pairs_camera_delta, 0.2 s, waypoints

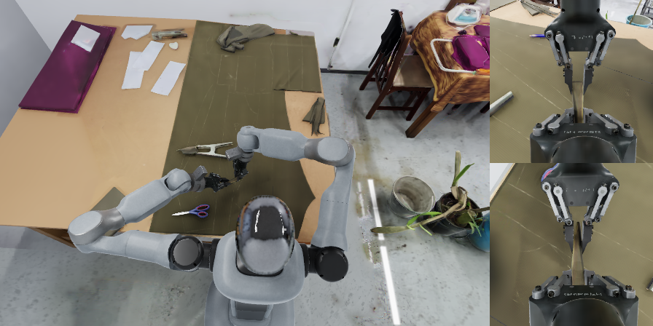R -39 76 1323, -19 58 79, -45 -77 45, 20. L -74 93 1319, 66 5 75, 45 77 -45, 15. Camera 1267, 1 -51 -86

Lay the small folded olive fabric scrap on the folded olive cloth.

R: position x=+0 y=+1 z=+0 rotation rx=+0.0 ry=+0.0 rz=-0.1 grip=-20 | L: position x=-1 y=+1 z=+0 rotation rx=+0.0 ry=-0.3 rz=-0.3 grip=-15
